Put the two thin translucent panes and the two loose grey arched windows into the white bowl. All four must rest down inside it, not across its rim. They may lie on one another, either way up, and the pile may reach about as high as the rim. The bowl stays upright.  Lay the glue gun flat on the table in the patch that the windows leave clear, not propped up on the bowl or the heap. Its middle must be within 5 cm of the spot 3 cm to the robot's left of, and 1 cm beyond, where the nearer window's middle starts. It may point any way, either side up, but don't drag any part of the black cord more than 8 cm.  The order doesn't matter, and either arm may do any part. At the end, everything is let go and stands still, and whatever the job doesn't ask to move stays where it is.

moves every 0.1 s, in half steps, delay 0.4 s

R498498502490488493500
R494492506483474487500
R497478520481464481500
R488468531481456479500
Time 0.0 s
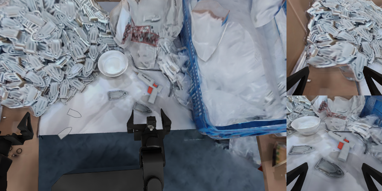C574 R514660282495537593600499506099e534655164 L399658277494535593600501506099e396655156

R482476535480452477490
R484496533472450472490
R490518529466448472483
R496522528466448472488
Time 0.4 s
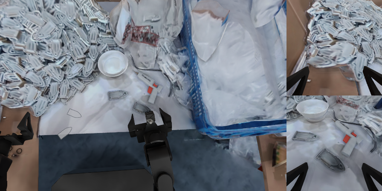C574 R512661283478555580595493531099e545651172 L399658277494535593600501506099e396655156

R505528520466452470482
R507528516468454472488
R505526512470458476491
R509522513472462476500
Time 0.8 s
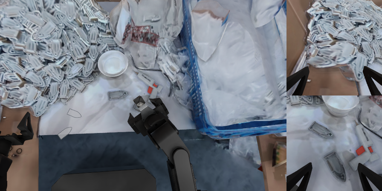C574 R507662286463577552572489568077e558642192 L399658277494535593600501506099e396655156

R509518509477474482500e517440573
R509514511483484487500e518444557
R518512503491490487500
R510506507
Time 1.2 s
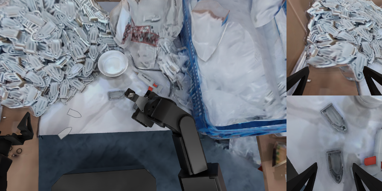C574 R507666286465591521543496590063e563631209 L399658277494535593600501506099e396655156

R502502502
R502502502
R502500504
R502500504
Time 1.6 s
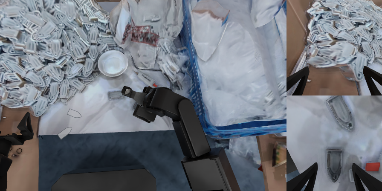C574 R508667287469594512536500593063e565624217 L399658277494535593600501506099e396655156

R502500504
R502500504
hold
R502498504
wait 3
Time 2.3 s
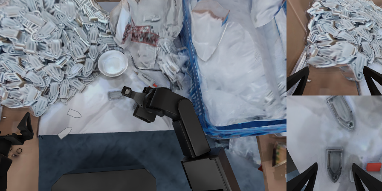C574 R508668287469594512536500593063e565624218 L399658277494535593600501506099e396655156

hold
R498502502504512504500
R494504504505524508500
R495512492503518508500
R489514483502508506500e513504483
R493506491e514492495
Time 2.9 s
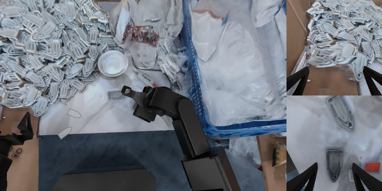C574 R508667289469594513540500592063e565625217 L399658277494535593600501506099e396655156

R497506490
R494504498
R492508497
R494514496
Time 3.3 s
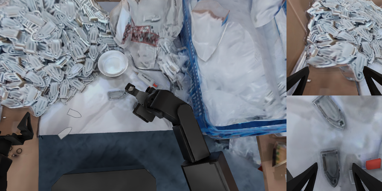C574 R509671288468593517550501587063e565626215 L399658277494535593600501506099e396655156

R492516493e504496500
R494520494e504496500
R502518494
R506512502
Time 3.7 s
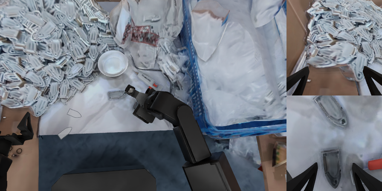C574 R508671288468593519549499587063e566625215 L399658277494535593600501506099e396655156

R504514500
R500500500
R500500500500500500500
hold
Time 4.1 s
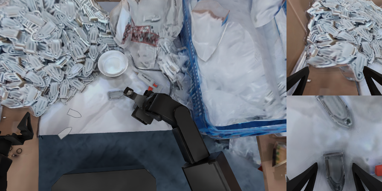C574 R507674287467593518548500588063e566625215 L399658277494535593600501506099e396655156

hold
R500508500
R500516500
R500514498
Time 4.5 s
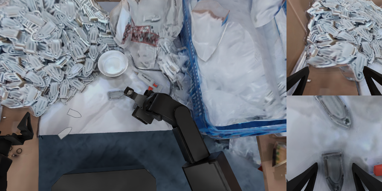C574 R507674288467592519548500588063e566625215 L399658277494535593600501506099e396655156

R500514496
R500514496
R500514496
R500514496
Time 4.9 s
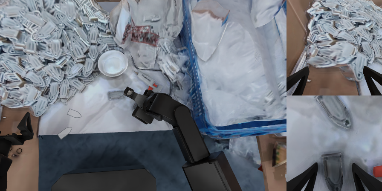C574 R507674288466592519547499588063e567625215 L399658277494535593600501506099e396655156

R500514496
R500514496
R500514496
R500514496498502500495
R500514496498502500495
R502514496498502498494
R502514496496502498494
R502514496496502498495
R502514496498502498494
R502514498498502498494
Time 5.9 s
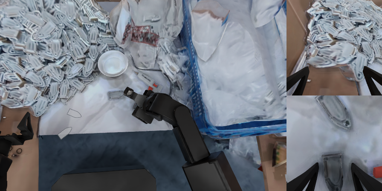C574 R507674288466592519547499588059e567625215 L399658277494535593600501506099e396655156

R502514498498504498494
R504512498498504498494
R504510498498504498495
R502510498498502500494
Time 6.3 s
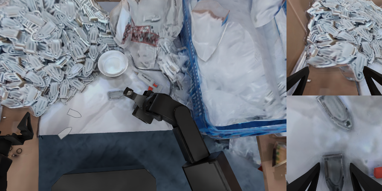C574 R506674288465592519546499589051e566625215 L399658277494535593600501506099e396655156

R502510496498502500494
R502512496498502498494
R502510498498502498494
R502510498498502498494
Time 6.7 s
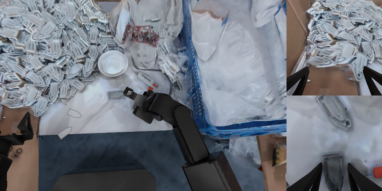C574 R507674288466592519547499588045e566625215 L399658277494535593600501506099e396655156

R502512496498504500494
R502512496498504500494
R502510496498502500494
R502510494498502498494
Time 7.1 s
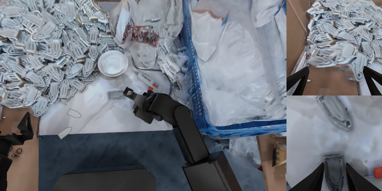C574 R507674288466592519546499589037e566625215 L399658277494535593600501506099e396655156

R502510494498502498495
R500510496498502500495
R500510494498502500507
R500510494
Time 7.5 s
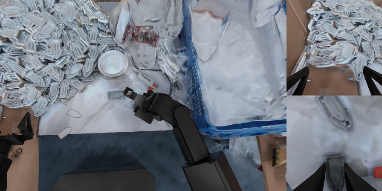C574 R507674288466592519547499588033e566625215 L399658277494535593600501506099e396655156

R500510494
R500510494
R500510494
R500510494
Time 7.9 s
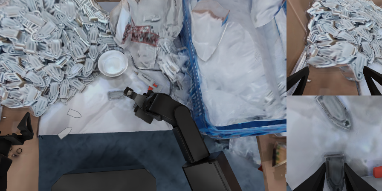C574 R507674288466592520547499588033e566625215 L399658277494535593600501506099e396655156

R502510494
R502510494
R500490498
R496470502
R474440530502506502500
R454412563508510503500
R421404601514508507500
R400424616511508509500e421466599
R408464618504514504500e411458600
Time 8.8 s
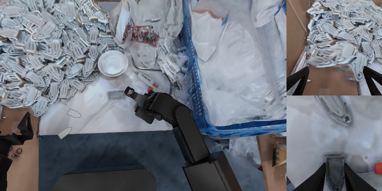C574 R509672288471594516551501586033e564624218 L399658277494535593600501506099e396655156

R422488613502514500500
R427508599500516502500
R432518590500516502500
R449532567498514502500
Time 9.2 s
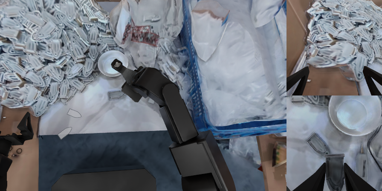C574 R494656310469591527558496581033e553618232 L399658277494535593600501506099e396655156

R463540548498512500500
R482544523498508498500
R490540505496504498500
R494520502
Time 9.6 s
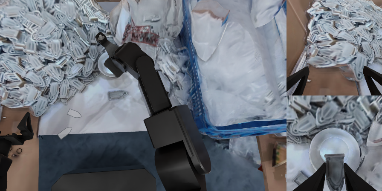C574 R481658329470590533567495574033e537611246 L399658277494535593600501506099e396655156

R490502499
R484490503
R482490503
R484490503
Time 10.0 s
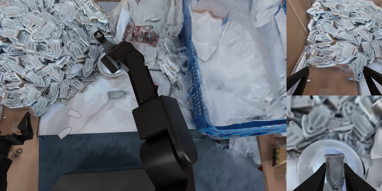C574 R480666332473591532570496571033e530608249 L399658277494535593600501506099e396655156

R484490501
R484490501
R482490501
R482490503
R482490503
R486492501
R490494501
R490494501
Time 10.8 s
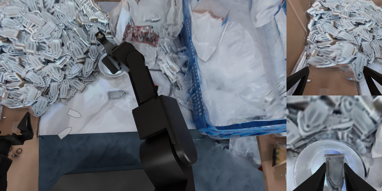C574 R480666332473591533570496571033e529608249 L399658277494535593600501506099e396655156

R490494501
R490494501
R490494501
R490494501
R492494501
R494496500
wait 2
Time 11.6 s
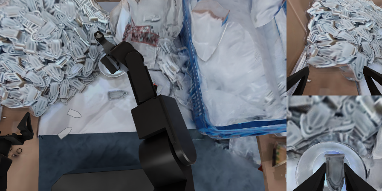C574 R479665333472590533570496571033e529608249 L399658277494535593600501506099e396655156

hold
R500502500500500500514
R500502500500500500513
R500502498500500500508
hold
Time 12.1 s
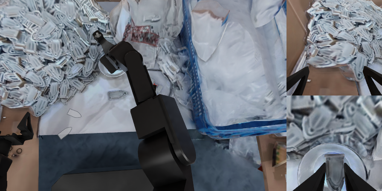C574 R479665333472590533570496571033e528607250 L399658277494535593600501506099e396655156

hold
hold
R503486492
R503470486498496500500
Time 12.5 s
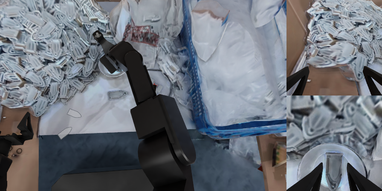C574 R479665333472590533570495571044e529607250 L399658277494535593600501506099e396655156

R507460456498478500500
R529464432496466494500
R542484409497454492507
R537494396495446490507
R530516406495442488510
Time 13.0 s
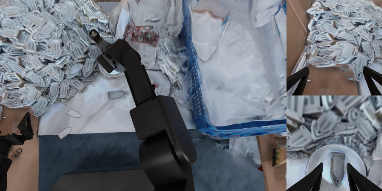C574 R476660329472592529564495577044e532609248 L399658277494535593600501506099e396655156

R524534415495438488507
R522548439491444485507
R521550459491448485505
R523540487493464486500
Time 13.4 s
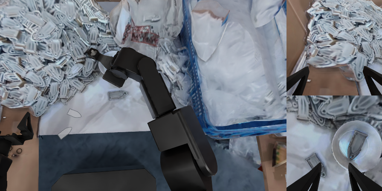C574 R483658309471595514529495596052e543611244 L399658277494535593600501506099e396655156

R510524505495478492500
R500510506496490498500
R500504504e493484510
R506502502e502488506
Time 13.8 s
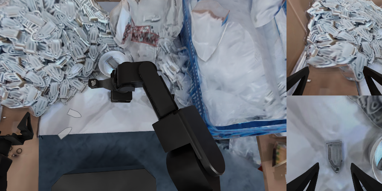C574 R487667299478597499489498599058e544608245 L399658277494535593600501506099e396655156

R512500503
R510498505
R510498505
R510498505
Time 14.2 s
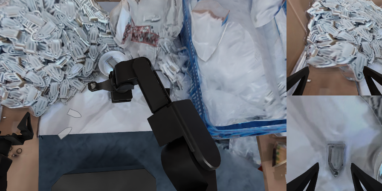C574 R485668299479598496482500598058e541605247 L399658277494535593600501506099e396655156

R510498505
R510498505
R510498505
R510498505
R510498505
R510498505
R510498505
R510498505
R510498505
R510500505
R508502503
R504502500
hold
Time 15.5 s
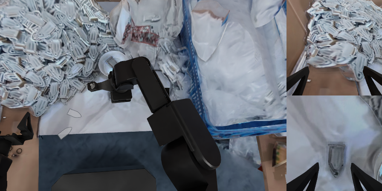C574 R485668299479598496483500599058e541605248 L399658277494535593600501506099e396655156

hold
R496502500
R490504499500498498500
R488512497
R488518499500496500500
R484522497e485492509
R484524495e485490509
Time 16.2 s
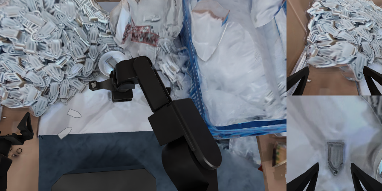C574 R486668299479598496484500599058e541604248 L399658277494535593600501506099e396655156

R490520497
R492518499
R488516497
R486516497
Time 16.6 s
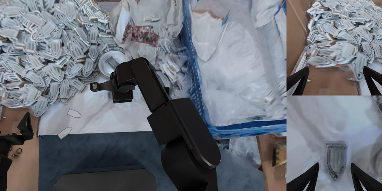C574 R485672299478598496483500598058e540604248 L399658277494535593600501506099e396655156

R486516495
R484516493
R487514491498500498495
R485514491498500500495
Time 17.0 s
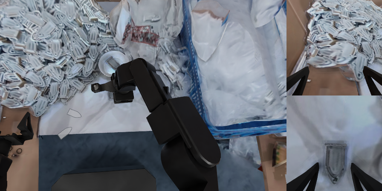C574 R486674300479598496482500598058e539603249 L399658277494535593600501506099e396655156

R485514491498500500494
R487514491498500500494
R485514491498500500494
R487514491498500500494
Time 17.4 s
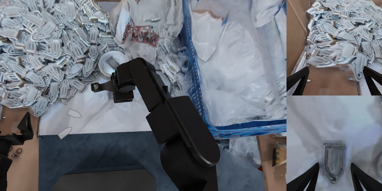C574 R486674300479598497482500598055e539603249 L399658277494535593600501506099e396655156

R487514491498500500494
R485514491498500502494
R485514491498500502494
R487514491498500500494
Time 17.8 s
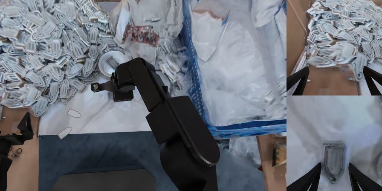C574 R486674301479598497482500598049e539603249 L399658277494535593600501506099e396655156

R487512491498500500494
R487512489498500500494
R487512489498500500494
R487512489498498502494e492502501
